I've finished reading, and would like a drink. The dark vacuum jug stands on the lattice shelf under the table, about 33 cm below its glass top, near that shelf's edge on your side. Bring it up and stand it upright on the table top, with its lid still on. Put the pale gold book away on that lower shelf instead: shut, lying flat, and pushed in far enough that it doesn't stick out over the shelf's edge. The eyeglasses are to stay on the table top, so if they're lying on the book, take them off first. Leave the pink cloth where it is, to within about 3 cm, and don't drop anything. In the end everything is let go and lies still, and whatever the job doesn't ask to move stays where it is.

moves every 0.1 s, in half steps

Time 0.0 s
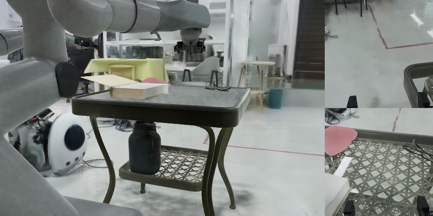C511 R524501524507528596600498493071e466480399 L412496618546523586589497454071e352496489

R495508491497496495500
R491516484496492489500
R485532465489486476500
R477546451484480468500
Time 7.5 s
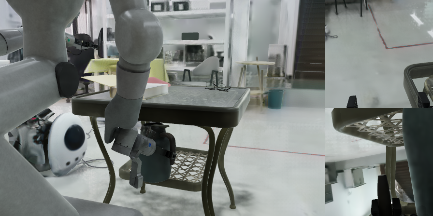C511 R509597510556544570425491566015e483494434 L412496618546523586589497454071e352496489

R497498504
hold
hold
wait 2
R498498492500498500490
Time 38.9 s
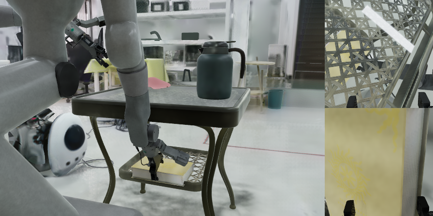C511 R495620528517576562474564428070e475495454 L445511543574565483523451416071e323468523

R502502492
R502504492
R502504492
R502504495
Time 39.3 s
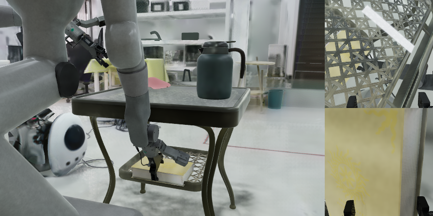C511 R495620527517577562474564428070e475496453 L445511543574565483523451416071e323468523

R501502497
hold
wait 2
R501490502506502499500
R501480502511504496500
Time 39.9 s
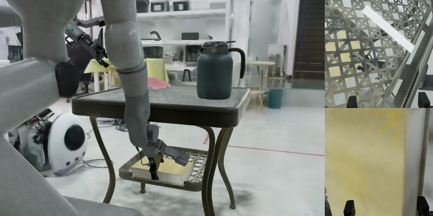C511 R495619528518575563474565429070e475496453 L445511543574565483523451416071e323468523

R505478504513504495500
R508478510513502495500
R511484519510502497500
R511492524
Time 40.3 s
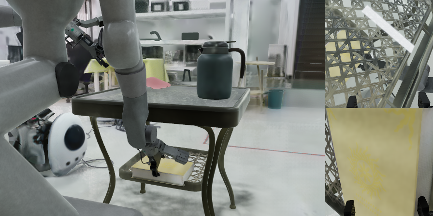C511 R497616529521570569475572435070e474496451 L445511543574565483523451416071e323468523

R511494533
R512492539504500500500
R509494534
R508494527
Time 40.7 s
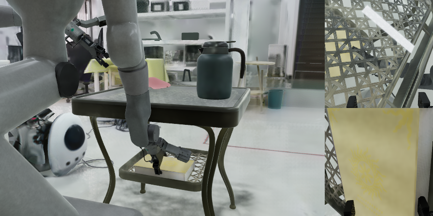C511 R499615534522569569475573436071e475495458 L445511543574565483523451416071e323468523

R503494519
R500494512
R499496507
R498498505
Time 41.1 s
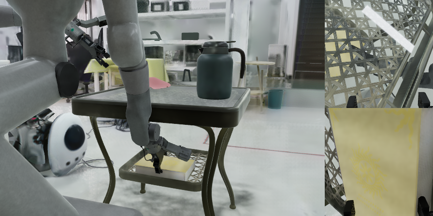C511 R499615536522569569475573436071e475494460 L445511543574565483523451416071e323468523

R500498504
R500498504
R499498503
R499498503
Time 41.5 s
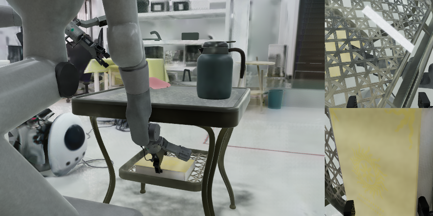C511 R499615536522568570475573436071e475494460 L445511543574565483523451416071e323468523

hold
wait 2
R497500490
R494502481
R489498451503500496500
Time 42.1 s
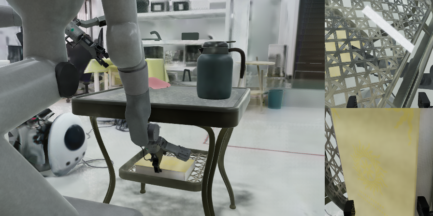C511 R498614535522567571476574438071e474495455 L445511543574565483523451416071e323468523

R485494426504500495500
R480486397509500495500
R480476390515498494500
R481474383515498494500
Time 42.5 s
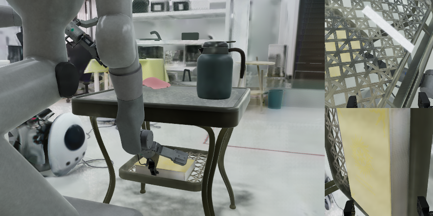C511 R495609521524560577479580444071e473496437 L445511543574565483523451416071e323468523

R480474385515498494500
R484480408511498494500
R488488429505500497500
R494494464
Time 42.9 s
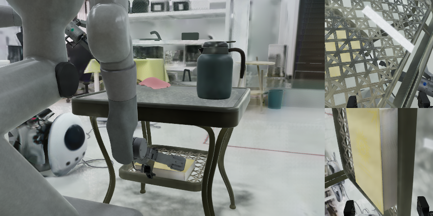C511 R492604504525551582482586452071e471493424 L445511543574565483523451416071e323468523

R497502481
R502502495
R502502495
R502502495
R501504493
R500502496
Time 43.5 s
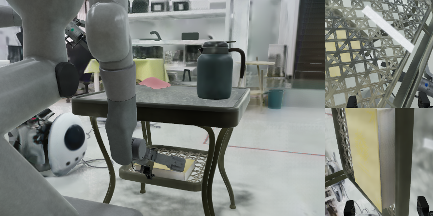C511 R492604502525551582482586452071e471493423 L445511543574565483523451416071e323468523

hold
hold
hold
hold
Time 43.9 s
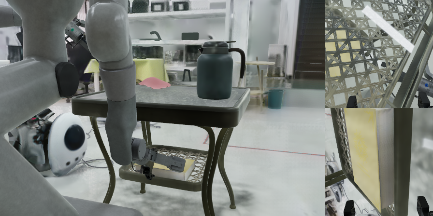C511 R492604502525551582482586452071e471493423 L445511543574565483523451416071e323468523

hold
hold
hold
hold
